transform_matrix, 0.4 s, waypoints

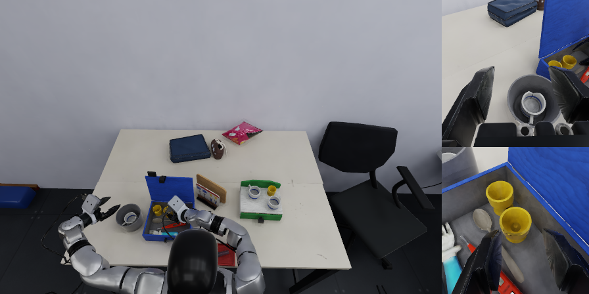R 322 155 64, 46 69 -57, 83 -56 -1, 44. L 305 373 181, 78 -50 -37, -54 -84 0, 57. Camera -116 -47 1008, 66 -2 -75, -1 -100 1
right matrix: 0.324 0.828 0.457 0.322 0.464 -0.560 0.686 0.155 0.824 -0.011 -0.566 0.064; gripper: 0.044
left matrix: 0.314 -0.535 0.784 0.305 -0.198 -0.845 -0.497 0.373 0.929 0.001 -0.371 0.181; gripper: 0.057

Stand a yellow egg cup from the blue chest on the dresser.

right matrix: 0.310 0.835 0.455 0.320 0.462 -0.550 0.696 0.160 0.831 -0.005 -0.556 0.067
left matrix: 0.313 -0.539 0.782 0.306 -0.201 -0.842 -0.500 0.373 0.928 -0.001 -0.372 0.181; gripper: 0.056
